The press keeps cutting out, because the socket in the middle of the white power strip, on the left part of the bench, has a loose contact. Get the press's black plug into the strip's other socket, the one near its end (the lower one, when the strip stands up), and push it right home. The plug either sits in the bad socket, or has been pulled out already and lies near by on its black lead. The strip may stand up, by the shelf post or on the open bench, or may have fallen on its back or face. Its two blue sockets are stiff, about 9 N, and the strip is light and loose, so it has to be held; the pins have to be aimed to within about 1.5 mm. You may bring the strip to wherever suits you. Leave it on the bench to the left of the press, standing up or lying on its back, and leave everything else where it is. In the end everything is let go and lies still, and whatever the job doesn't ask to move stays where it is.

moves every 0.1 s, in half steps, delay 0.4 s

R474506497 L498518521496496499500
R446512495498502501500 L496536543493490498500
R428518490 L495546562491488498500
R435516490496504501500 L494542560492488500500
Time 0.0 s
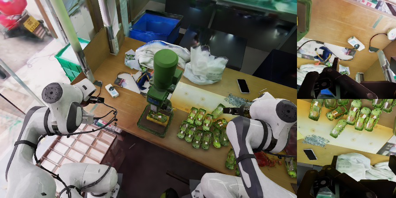C557 R610686350506588547401501511088e579643202 L431686368505588547400501508088e428641218

R437516491 L495538554492490500500
R435516492496504501500 L495538554492490500500
R433516490498504501494 L495540556491488498500
R435516490498504501494 L495540556491488498500
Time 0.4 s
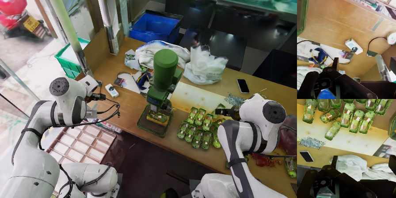C557 R600689349506589546401501512088e579645200 L430694376503590543400503501088e429632228

R435516492498502501494 L495540556493488498500
R437518491496502501500 L495542556493488498500
R435518492 L495542556492490500500
R433516492496504501500 L495540556492490500500
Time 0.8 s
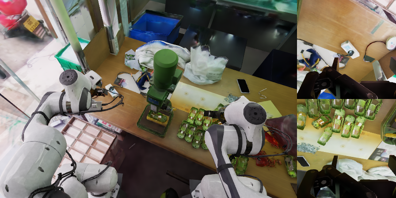C557 R585692347507590544401500514082e580647199 L429704388500593536400503492088e431621247

R433514492 L495540556491488498500
R436514494496504501500 L495540554491488498500
R435516492 L495542556491490498500
R435518492496504499500 L496540557493490498500
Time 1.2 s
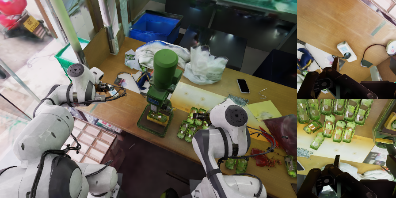C557 R574695345507590542401500515081e581648198 L428712397498595532401503485088e432616263

R433516492496504501495 L496542557493488498500
R434516494496504501495 L495540556491488498500
R436514494498502501494 L495542556491488498500
R434516494498502501500 L497540555491490498500
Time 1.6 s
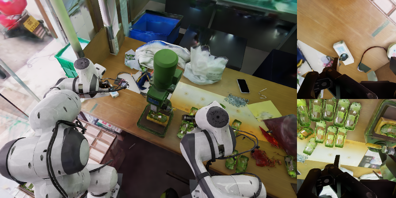C557 R561698344507591540402500517081e582646200 L427721408497597525403503477088e434615281

R434516494 L497542555491490498495
R434516494496504501500 L497542555491488498495
R436516494e475484520 L497542555491488498500
R436516494496504499500 L497542555491490498500
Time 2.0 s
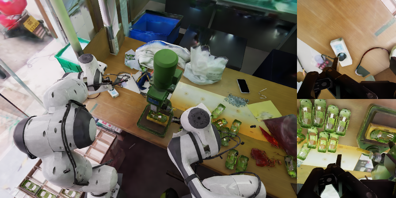C557 R546702342508592538402500520074e580642203 L426731420496598519406502467088e436618300

R438516495 L497542553491490498500
R434516494496504501500 L497542553491490498500
R460508497 L496544551491490498500
R488502501 L497546553491490498500
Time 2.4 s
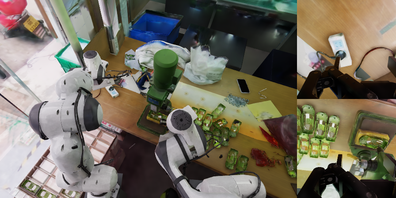C557 R532705340508593536402500521074e578638207 L425740431496599512409501460083e437624315

R505500503 L496548551491490498500
L498548551493490498500
L498546551493490498500
L497546549493490498500
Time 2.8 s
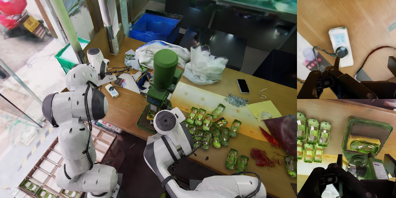C557 R524707339508593535403500523074e574636210 L424749441495600506412499453083e438634329

L501528531495494497500
L500524527496494499500
L499522525496494499500
L499532532494494500500
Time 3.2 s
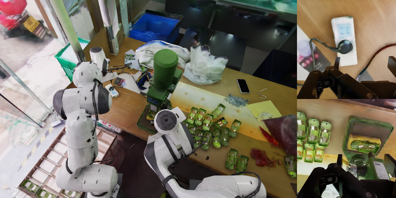C557 R524707339508593535403500523074e574636210 L423758449496600501415497447083e438643339

L500522521
L500510515
L500508513499498498500
L500516515498496499500
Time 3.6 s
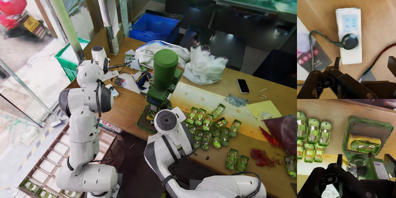C557 R524707339508593535403500523074e574636210 L423766456496600497418495443083e438652346

L500516515
L502510514498498499500
L501508510
L501512512498496499500
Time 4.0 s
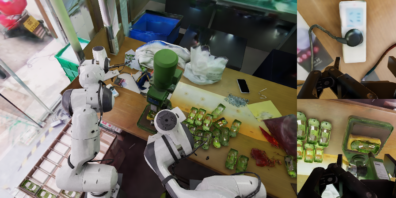C557 R524707339508593535403500523074e574636210 L422768458497600496419495442083e437658349

L501510510
L502506508
hold
hold
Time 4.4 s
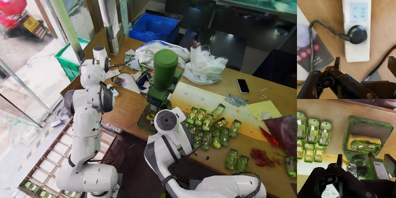C557 R524707339508593535403500523074e574636210 L422770460497600495419494441083e437662351

hold
hold
hold
hold
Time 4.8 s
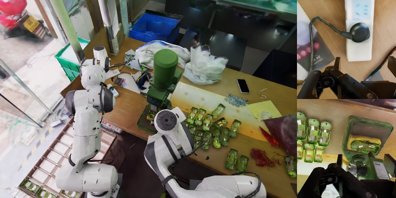C557 R524707339508593535403500523074e574636210 L422771461497600494420494440083e437665353

hold
L503524497
L505550494498500499500
L503558497499500498489
L501546502500500500489
L498522501500500500490
L500516500
L500508500501500502460
L501502502502500501460
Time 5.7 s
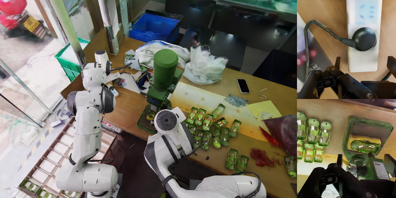C557 R524707339508593535403500523074e574636210 L423781460498600493420494440072e436669354

L500498500500500500460
L498498499500500500460
L498498499500500500460
L500498500500500500460
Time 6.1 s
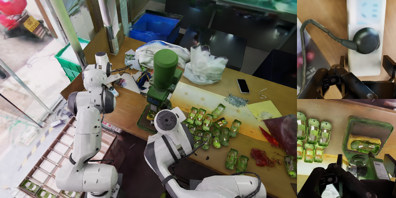C557 R524707339508593535403500523074e574636210 L423783461498600493420494440058e436671355

L500498500500500500460
hold
hold
hold
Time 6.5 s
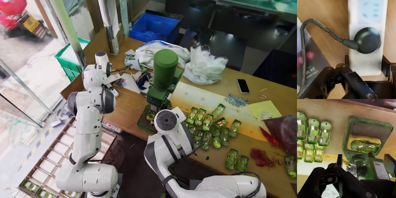C557 R524707339508593535403500523074e574636210 L423783460498600493420494440054e436670355

hold
L502478493
L504456486500498500490
L512460463500492500490
L519484442501486502490
L522506433501484502490
L523500435502486501490
L519490436502486499490
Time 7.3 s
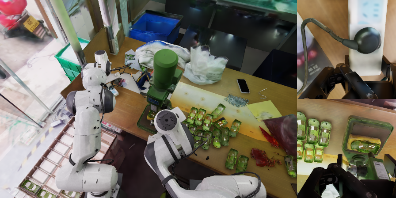C557 R524707339508593535403500523074e574636210 L424776458499600493422495438054e437664352

L519492436502486499490
L521498436501486502490
L520498440501484502490
L521500438502484501490
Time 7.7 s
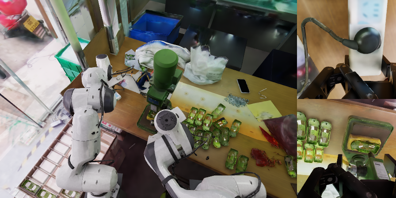C557 R524707339508593535403500523074e574636210 L428776446499600493428494431054e440653346

L520500438502486499490
L519504436502486499490
L520502440502486499490
L520504438502486501490
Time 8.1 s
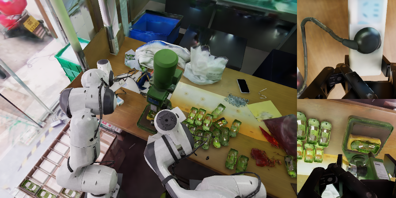C557 R524707339508593535403500523074e574636210 L433776431499600493437494422054e443643338

L521502442501486502490
L513500465501492502490
L509500474502492499490
L505504474502492499490
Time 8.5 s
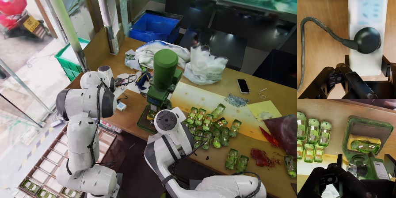C557 R524707339508593535403500523074e574636210 L438777418500600493445494417054e444636332

L509506468500494500490
L508502479501494502490
L504506493
L499512496
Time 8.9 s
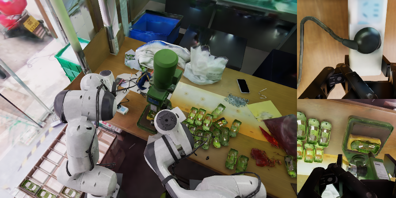C557 R524707339508593535403500523074e574636210 L440777410500600493451494413054e446633328

L498516499
L501516502
L501512502
L501512504
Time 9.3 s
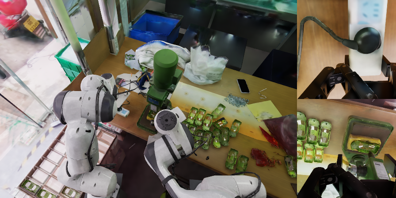C557 R524707339508593535403500523074e574636210 L442778407500600493453494412054e446632327

L499512504
L501510504
L499504504
L499500504
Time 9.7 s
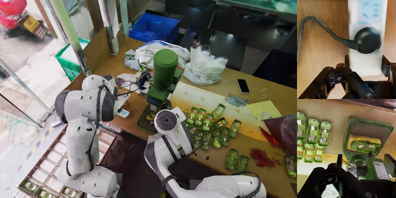C557 R524707339508593535403500523074e574636210 L442781406499600493453494412054e447633328

hold
hold
hold
hold
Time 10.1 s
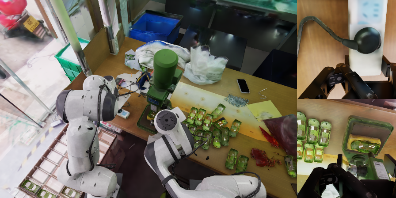C557 R524707339508593535403500523074e574635211 L442782407500600494453494412054e447634329

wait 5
R482518509500500500495 L501498498500500500518
R464536519500500500495 L501498498500500500518
R452550529498502501494 L503498497492500486518
R453546532 L503496495484498473512
R453544530498504501500 L498496499482498466500
R451546527 L498498501482498468500
R454546528 L510502497482498468500
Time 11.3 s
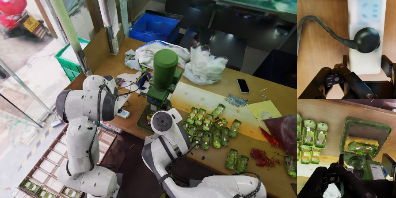C557 R520712341508593535403500523069e572633214 L442782407501600493453494412065e446634329

R454544528498502501500 L506500500482498468500
R454544528 L502498501484498467500
R452544529498502501500 L502498499484498467500
R452546529498504501494 L502498499483500470500
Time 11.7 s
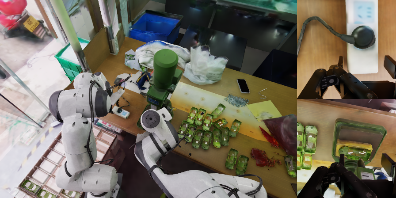C557 R511721347508594534403500525067e564628226 L442781406523595481453494412072e438636333

R452546529498504501494 L502498499483500470500
R450546529498502501494 L502498501483498470500
R450546529 L502498499482498468500
R452544529500502500500 L499498498482498468500
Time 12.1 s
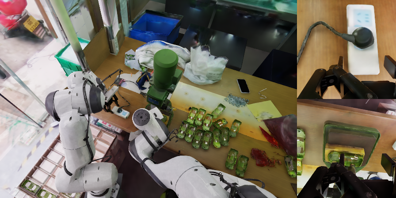C557 R501732352508594532404500526066e556626240 L443780406548583470453495412072e429644339

R453542530500504500500 L500498500483498470500
R451538533 L500506500488500481500
R452538535500504500500 L502512499493502492500
R453532539500506500500 L504508499498502499460
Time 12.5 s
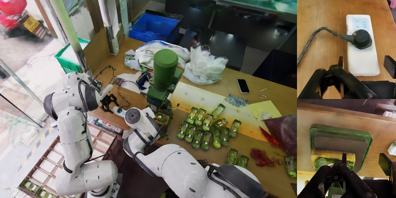C557 R492741358509595531404500527060e547628250 L443779405566565462453495412072e421653345

R453532541498506499500 L501502496498500501460
R454528543498506499500 L497500497498500501460
R455526546500506500500 L499502496498500501460
R456520548502508499500 L501502496498500501460
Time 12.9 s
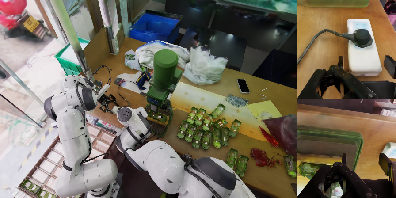C557 R483749364510594531405500531060e536635257 L444781406572556459453496412070e417661348

R456520548501510498500 L501502496498500501460
R457518552501510498500 L501502496498500501460
R458516556501510498500
R458514556501510498500
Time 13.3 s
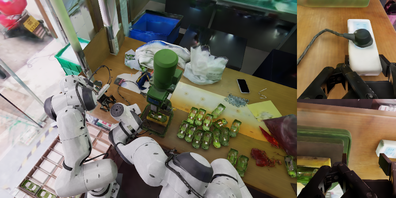C557 R475755374513594531406501535060e526645263 L443781406572556459453496412054e417661348

R455512555501510498500
R455514555502510499500
R458516556502508499500
R474508533
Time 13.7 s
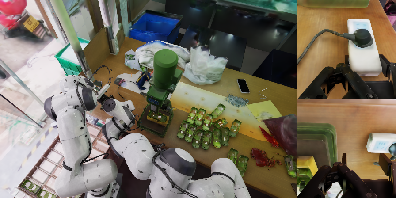C557 R468759385517593532409502542060e518656271 L444780406572556459453495412054e417661348

R474508526498504501500
R471508521
R467514530500504500500
R481510522
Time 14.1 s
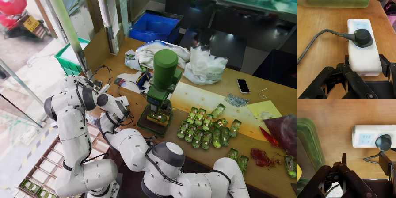C557 R461762394520593532411503546060e515666279 L444781406572556459453495412054e417661348

R484504511
R483500507
R483506513
R486508517
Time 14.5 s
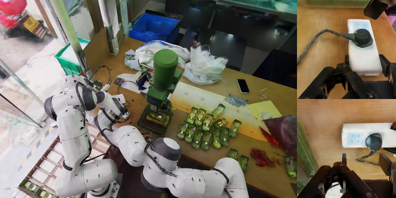C557 R457765399521592532412503548060e514674286 L444781406572556459453495412054e417661348

R486504510
R486502508
R486504508
R488504510
